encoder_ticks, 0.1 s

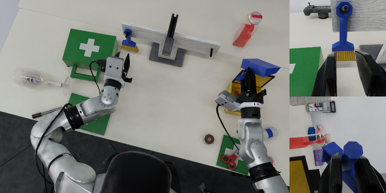R joints -38 -79 39 -13 -1 15 -15, 399 -214 207, 98 22 0, 3 -12 99, 14. L joints -45 57 -49 -14 -71 5 50, 394 148 126, 97 -1 -24, -1 -100 1, 23. Camera 74 -2 940, 25 6 -97, 24 -97 0
1620,1149,2493,1903,2032,2223,1879,14,1534,2693,1494,1891,1237,2109,2620,23

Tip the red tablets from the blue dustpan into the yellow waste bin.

1600,1113,2504,1911,1985,2181,1902,0,1534,2693,1494,1891,1237,2109,2620,23
